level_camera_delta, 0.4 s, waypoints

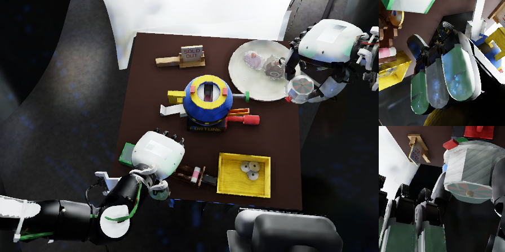R 233 575 307, -55 70 -45, 62 -1 -78, 44, tips 45 106 70, 47 37 75, 21 76 6, 35 74 -10, 48 73 -25. L -48 713 152, 47 87 -15, 30 0 96, 49, tips 30 -107 75, 31 -32 78, 20 -73 13, 36 -71 1, 49 -73 -16. Camera 767, 0 94 35, 100 0 0

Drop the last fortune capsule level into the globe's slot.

R500500500500500500479t500500500i500500500 L496511496500501500507t500500500i500500500
